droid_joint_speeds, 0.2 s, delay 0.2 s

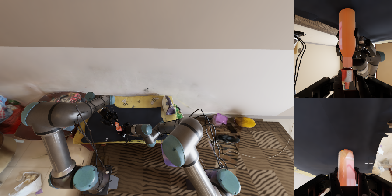R joints 135 -45 106 -204 -65 -17, 354 301 123, 22 81 -55, -97 25 0, 42. L joints 88 -61 101 -49 -142 173, 357 309 225, -64 -77 -9, 77 -64 0, 29. Camera -49 54 1049, 64 1 -77, 2 -100 0

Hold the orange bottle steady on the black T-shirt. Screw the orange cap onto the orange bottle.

[0.00, 0.00, 0.00, 0.00, 0.00, 0.00, 0.97, 0.00, 0.02, 0.01, -0.03, 0.00, 0.00, 1.00]
